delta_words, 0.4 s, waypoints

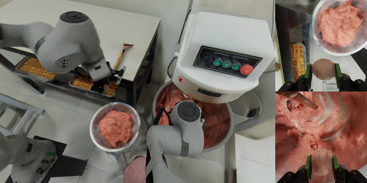R 205 711 230, 15 97 20, 19 17 -97, 42. L -158 532 348, 2 100 1, -23 1 -97, 48. Camera 1353, 0 85 52, 100 0 0

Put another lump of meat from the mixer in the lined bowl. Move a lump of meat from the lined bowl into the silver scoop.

R left 155 up 74 near 6 tipnear 3 ccw 28 tipleft 1 close 1 L left 47 up 82 away 104 ccw 5 tipleft 1 open 1
